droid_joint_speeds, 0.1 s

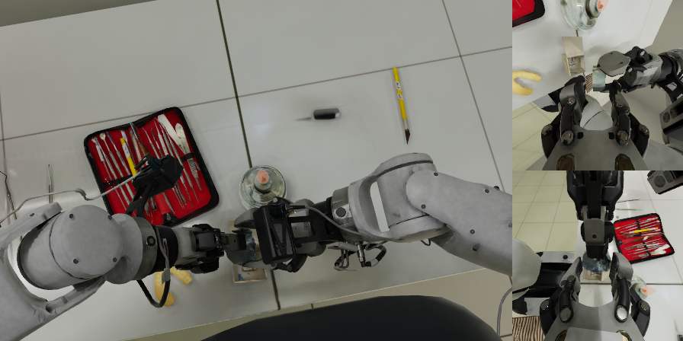R joints -44 -36 28 -115 -35 -36 25, 309 1 140, 0 89 -45, 100 0 0, 51. L joints 12 -36 -3 -120 -50 34 -31, 311 27 157, 0 -67 -74, 0 -74 67, 41. Camera 184 10 967, 27 -5 -96, -20 -98 0

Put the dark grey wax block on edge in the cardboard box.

[0.00, 0.00, 0.00, 0.00, 0.00, 0.00, 0.00, 0.66, 0.03, -0.08, 0.02, 0.06, 0.02, 0.00, 0.05, 0.66]
